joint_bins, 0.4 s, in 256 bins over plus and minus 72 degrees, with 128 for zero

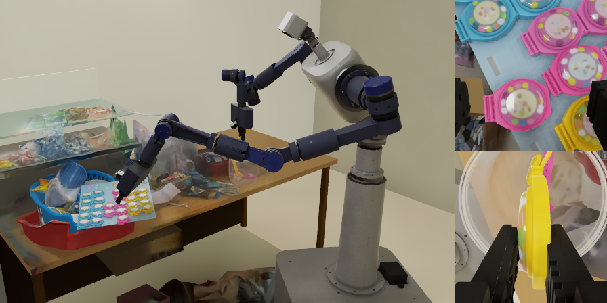R joints -9 54 50 -124 65 121 46, 337 -294 219, 0 2 -100, 32 -95 -2, 10. L joints -22 95 -74 -36 -18 74 7, 812 326 239, 51 -20 -84, -35 -94 1, 50. Camera 623 1777 914, -10 -93 -34, -99 11 0

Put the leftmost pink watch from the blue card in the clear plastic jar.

133 126 121 129 131 123 131 0 131 128 128 131 129 120 129 152
